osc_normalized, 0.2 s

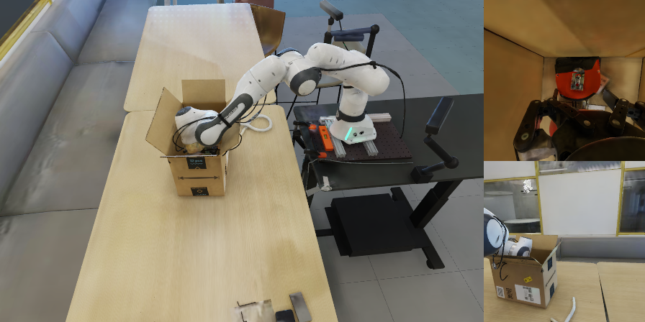R 694 230 25, -17 27 -95, 98 -5 -19, 88. Camera 578 1097 1104, -4 -67 -74, -100 6 0

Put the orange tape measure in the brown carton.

[0.007, -0.002, 0.032, 0.005, -0.001, 0.000, -1.00]
